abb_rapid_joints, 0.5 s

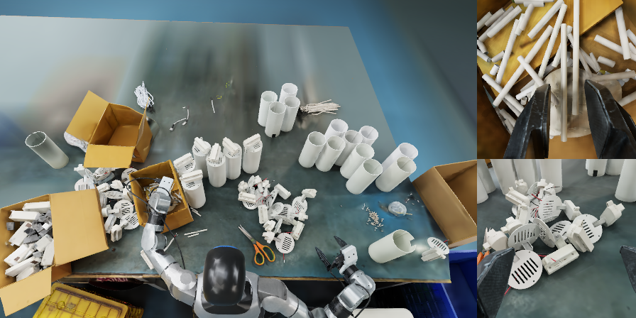R joints 29 -53 -76 -2 43 40 84, 167 -357 181, 84 46 -29, 46 -88 -6, 82. L joints -76 60 -41 30 -32 81 -29, 384 302 56, 45 10 -89, -18 -96 -20, 23. Camera -82 -12 1123, 54 -1 -84, 2 -100 3
T_ROB_R: MoveAbsJ [28.6,-53.3,-76.1,-2.0,42.6,40.2,84.3], vmax, fine, tool0;
T_ROB_R: g_MoveTo 82.2;
T_ROB_L: MoveAbsJ [-76.3,60.3,-41.0,29.6,-32.4,80.6,-29.4], vmax, fine, tool0;
T_ROB_L: g_MoveTo 23.5;

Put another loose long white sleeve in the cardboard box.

T_ROB_L: MoveAbsJ [-85.5,72.2,-46.7,19.4,-34.4,80.8,-44.7], vmax, fine, tool0;
T_ROB_L: g_MoveTo 23.9;
